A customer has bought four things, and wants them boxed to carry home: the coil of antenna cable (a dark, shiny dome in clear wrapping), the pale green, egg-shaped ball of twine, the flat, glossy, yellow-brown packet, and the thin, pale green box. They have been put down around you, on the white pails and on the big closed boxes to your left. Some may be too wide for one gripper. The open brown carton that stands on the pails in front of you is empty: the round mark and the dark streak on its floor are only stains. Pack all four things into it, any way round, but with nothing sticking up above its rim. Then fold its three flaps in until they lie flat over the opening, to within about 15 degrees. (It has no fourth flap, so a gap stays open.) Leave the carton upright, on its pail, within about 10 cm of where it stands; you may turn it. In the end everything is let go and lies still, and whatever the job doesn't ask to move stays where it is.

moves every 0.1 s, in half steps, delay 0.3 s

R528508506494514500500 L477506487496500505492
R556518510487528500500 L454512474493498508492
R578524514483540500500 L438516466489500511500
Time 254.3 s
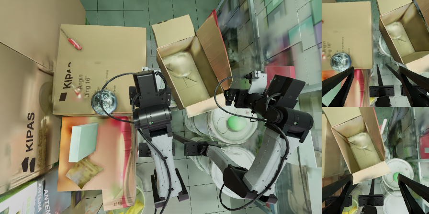C581 R586639283501587549600500499098 L497640282501589546600500498098

R587518513484544498500 L435516463489502513500
R589514512486546497500 L438514462489506513500
R590514510487548495500 L438514460489506513500
R588520505484548496500 L438514460488508515500
R587526503484548496500 L438516460486508514500
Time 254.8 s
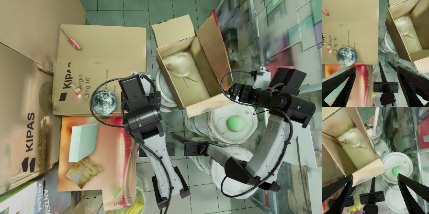C581 R599646286507593536598500479098 L486643275494592540600505503091

R585532502483548494500 L436516459486508514500
R581536501483550494500 L434518458484506513500
R578540497481550493500 L434520458484506513500
R575544494481550493500 L435518456485506511500
R570548490479550492500 L435518456485506511500
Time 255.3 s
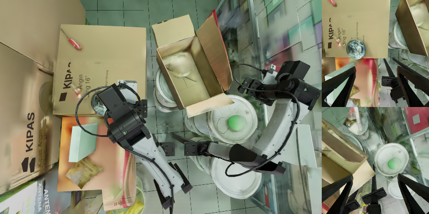C581 R614655287515597518588495453098 L473646267487593533599512503091

R566552489480548490500 L435516456485508511500
R563554487480548490500 L437516457485508511500
R561558485480548490500 L438516460485508511500
R559564484480546490500 L438514460485508511500
R556568481479546492500 L439514458486506510500
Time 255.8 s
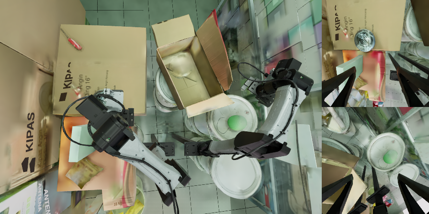C581 R625669286517598497572485432098 L460649258481595525598519503091

R553570477479544492500 L439514458486506510500
R552572475479544492500 L441512459488506510500
R551574472479544492500 L443510459488506510500
R547576471478542492500 L443510459488506510500
R546578468478542492500 L443512459488506508500
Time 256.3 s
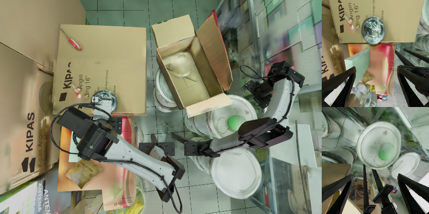C581 R634683282514596478552474419098 L448651249476596517597524501091

R544576467478542490500 L445512460488506508500
R545574466481540489500 L445510458488506508500
R544572463481540489500 L447508459488506508500
R543572460481540489500 L447508459488506508500
R541574460481538489500 L447506459488506508500
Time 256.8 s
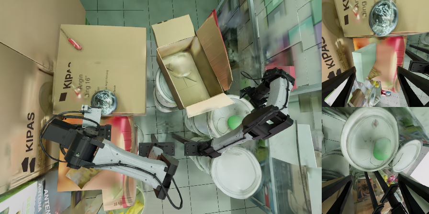C581 R641700277506592461531461413098 L437654241472595512596529499091

R533548474487528489500 L461500473491504507500
R532540478488524487500 L465498474493504508500
R532536482490522486500 L463494478495504509500
R535540481490522486500 L463494473495502509500
R532528484492518488500 L470494482495504507500
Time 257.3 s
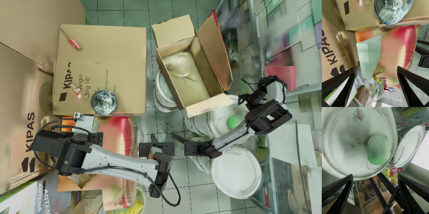C581 R645712270498587450514451414098 L430657235470595506595531496091

R530522488494516487500 L473490486495502507500
R529518492494514487500 L473488486497502507500
R527518491493512489500 L471488485496502509500
R525520490495510490500 L473488488498502510500
R523516489495510490500 L476488489497502507500
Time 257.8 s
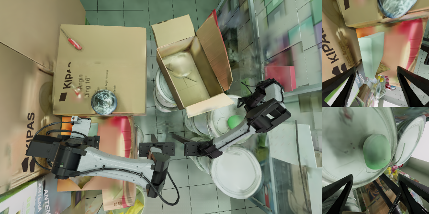C581 R647719266494584446503446416098 L426658231469595504595531494091

R523514489495510490500 L478490490498500506500
R523516489495510492500 L478490490498500506500
R523518489495508492500 L478486490499500508500
R522510493495506490500 L479484492499500508500
R520504497497504490500 L483484494499500508500
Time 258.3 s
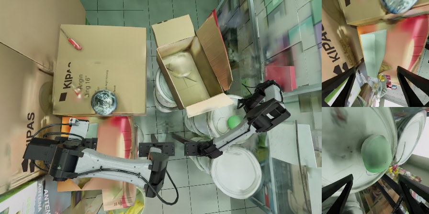C581 R648723264492583444498444417098 L424659229468595503594532493091

R522502500497502490500 L484484496500500506500
R522502500499502491500 L484484496500500506500
R520502499499502491500 L484484496500500506500
R520502499498502493500 L484486496500500506500
R516502497498502493500 L489490496
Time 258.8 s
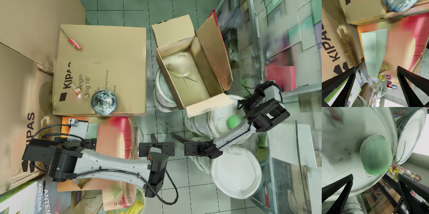C581 R648724264491582443496443418098 L423659229467594503594533493091

R510502497 L493494497
R504500500 L496496499
hold
hold
hold
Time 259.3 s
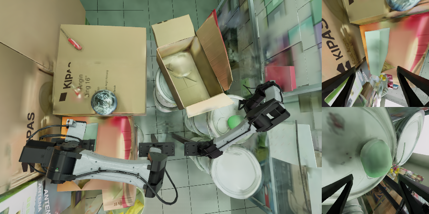C581 R651724264494582443493443418098 L421657228465594503593535493091

hold
L489524502502500490500
L478548502503498480500
L476570502505498470500
L483572506508500469500
L492546510510502478500
L500534513510502480500
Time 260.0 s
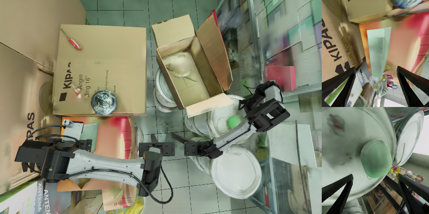C581 R651724264494582443493443418098 L418661227469595501595531494091

L506530513510502480500
L506534513508502479500
L507526511507502486500
L507520511507502488500
L508516512507502488500
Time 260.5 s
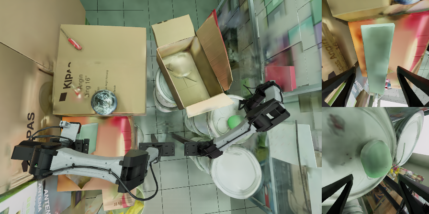C581 R651724264494582443493443418098 L414672227485599503599515495091

L508520512506502485500
L507522509506502485500
L507522509507502488500
L507520509507502488500
L509514510506502489500
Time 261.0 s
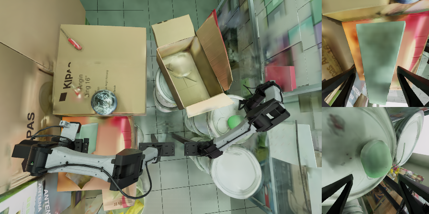C581 R651724264494582443493443418098 L414675228491600504599509495091

L509510510505502491500
L509504510507502494500
L509502510507502494500
L509502510507500494500
L510504508505500493500
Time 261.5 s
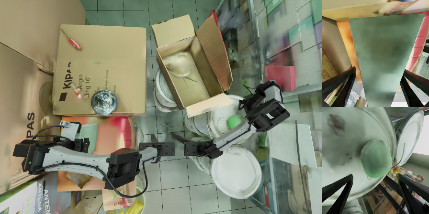C581 R651724264494582443493443418098 L414678228495600504600505494091

L506504507
L502502505
hold
hold
hold
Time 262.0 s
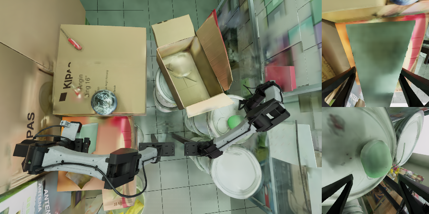C581 R651724264494582443493443418098 L415679229498600506600502494091

hold
L500500500500500500494
L500500500500500500494
L500500500500500500488
L502500501500500500488
L500500500500500500488
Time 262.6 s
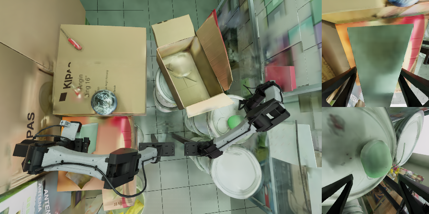C581 R651724264494582443493443418098 L415679229498600507600502494085

L502500501500500500488
L500500500500500500488
L501500498500500500488
L500500500500500500488
L500500500500500500488
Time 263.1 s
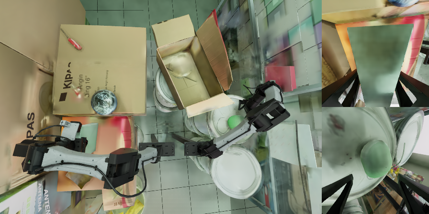C581 R651724264494582443493443418098 L415679229498600507600502494061

L501500498500500500488
L500500500499500502488
L500500500499500502488
L503500499500500500488
L503500499500500500488
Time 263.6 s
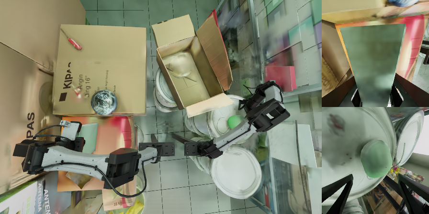C581 R651724264494582443493443418098 L415679229499600507600501494040

L500500500499500502488
L500500500499500502494
L500500500500500500494
L501500498500500500494
L500500500499500502504
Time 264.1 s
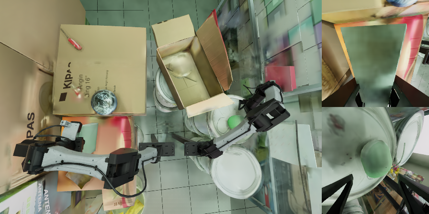C581 R651724264494582443493443418098 L416679229499600507600501494035

L500498500
L501494498
L503482499500500504500
L504468500501500509500
L511440498500498522500
L520412499501498537500
L535376498503496548500
L544354495503496555500
L535394498500496539500
L519442501499498521500
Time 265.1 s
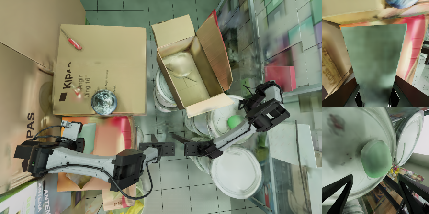C581 R651724264494582443493443418098 L417671228486599508599514495036

L506484502
hold
L499494502
L499494502
L499494502
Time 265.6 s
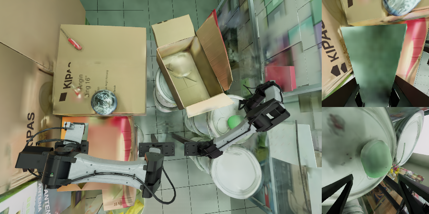C581 R651724264494582443493443418098 L422658228470595508595530496036

L499494502
L499494502
L498494499
L498494499
L498494499
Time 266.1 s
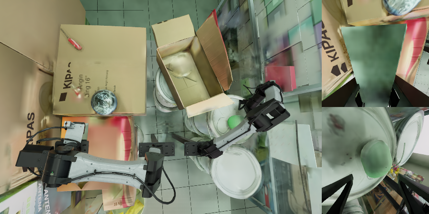C581 R651724264494582443493443418098 L422658228470595507595530496035

L498494499
L498484527503504503500
L500474558502508505500
L498468578504512508500
L501470584506512507500
L505474579504508506500
L506474575504508506500
L510474576504508506500
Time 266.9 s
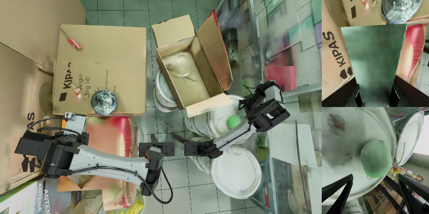C581 R651724264494582443493443418098 L422654238468594510594533490035

L512476575505508504500
L514476576505510504500
L519480575505510504500
L522480577505512504500
L527482576503512503500
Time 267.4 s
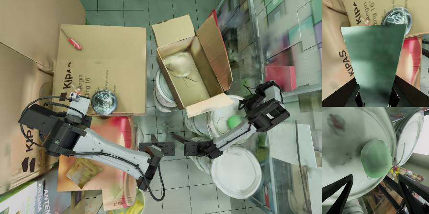C581 R651724264494582443493443418098 L426647256466592517591537481035

L530484573503512503500
L535488573504512501500
L536488569504512501500
L540490569504512501500
L543492567504512501500
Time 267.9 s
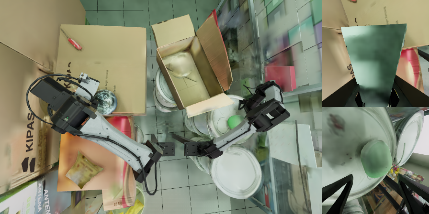C581 R651724264494582443493443418098 L433644273466591524587540472035

L546492564504512501500
L549494563504512501500
L551494562505512504500
L552494560505512504500
L552494560505512504500
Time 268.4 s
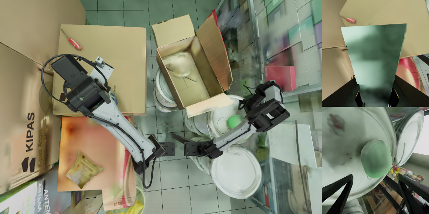C581 R651724264494582443493443418098 L444642288469590530583541462035

L552492560506510507500
L552492560506510507500
L555494557506510507500
L555494557508510507500
L556496555508510507500
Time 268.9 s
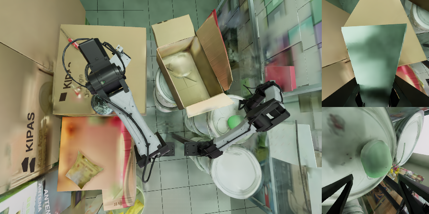C581 R651724264494582443493443418098 L458641300472589536577543453035

L558500550506510507500
L562504547504510508500
L562508547504510508500
L562510545504510508500
L564514541504508506500
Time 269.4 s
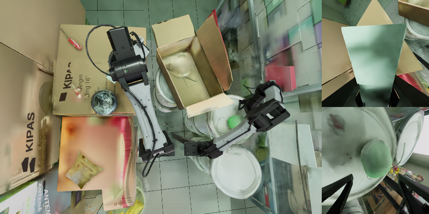C581 R651724264494582443493443418098 L473640311474586543570548447035

L563518537502508507500
L566524534500508506500
L566526534500508506500
L566528534502508507500
L567528532502508507500
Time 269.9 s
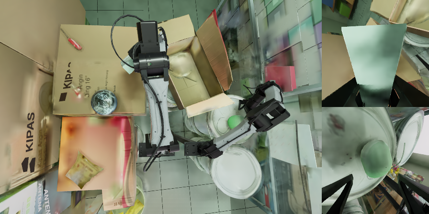C581 R651724264494582443493443418098 L487639319476583550563552443035

L568526530503510510500
L565526531505508510500
L566524529505508510500
L567526527504508512500
L567526527506508513500
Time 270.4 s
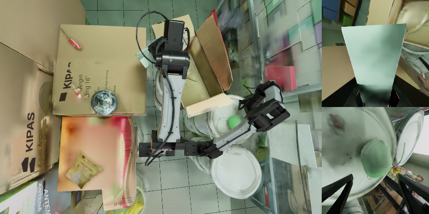C581 R651724264494582443493443418098 L507641326480580557554558439035

L567528525506508513500
L566532523505508515500
L565534520505508515500
L562544517503508516500
L558554511500508517500
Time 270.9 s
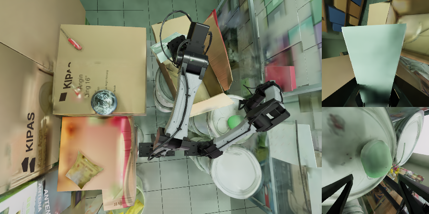C581 R651724264494582443493443418098 L523643331483575563545563437035

L554560510497508518500
L547574507496506518500
L538582506494506517500
L533586504491504518500
L522592504489502517500
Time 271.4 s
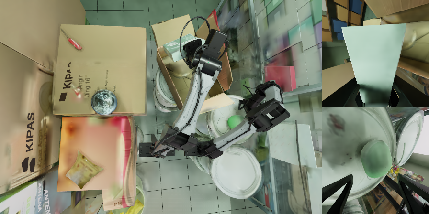C581 R651724264494582443493443418098 L540651334486573567535567434035

L515596506492500516500
L509596504492498516500
L500598504493494514500
L495600507493492512500
L489600507493490512500
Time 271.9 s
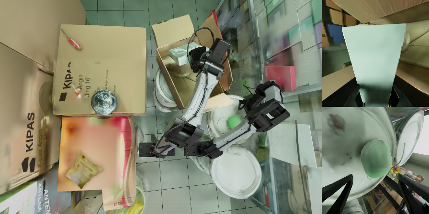C581 R651724264494582443493443418098 L548667335485576563528565429035

L483602506493488512500
L481596506496486511500
L479586505496486509500
L478570502498488510500
L476558502499488508500
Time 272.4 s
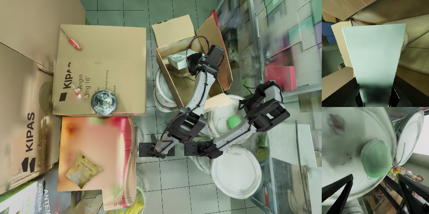C581 R651724264494582443493443418098 L549686337481578559528562427035

L477548500501490509500
L475544499501490509500
L473542498498490510500
L473538498498490510500
L473536498498490510500
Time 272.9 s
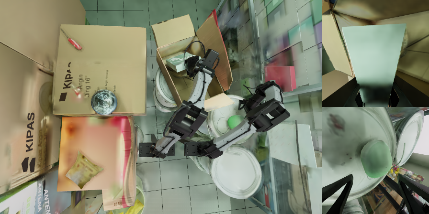C581 R651724264494582443493443418098 L549695338479578558530562428035

L475534499501490509500
L473534498501492509500
L473530498501492509500
L474526496498492510500
L475522497498492510500
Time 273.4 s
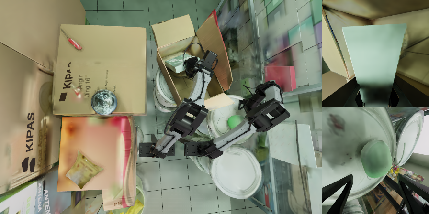C581 R651724264494582443493443418098 L549699338478579558532562428035

L475518497498492510500
L475514497501494509500
L477510500501494509500
L480512497499496508500
L484510496500496506500
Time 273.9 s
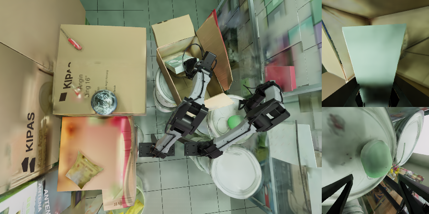C581 R651724264494582443493443418098 L549701338477579557532562428035

L488510498
L491508496
L493506497
L494506498
L494506498
